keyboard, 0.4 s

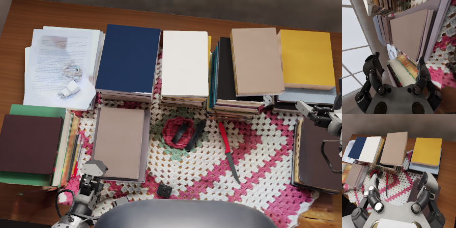R 357 712 254, -28 55 78, 96 22 19, 108. L -200 871 92, 23 48 85, -8 88 -48, 95. Camera 1001, 0 96 29, 100 0 0

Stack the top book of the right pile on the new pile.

R> a4 f52 w21 k3 e5 j32 x40 L> a75 r81 w26 i6 e14 l3
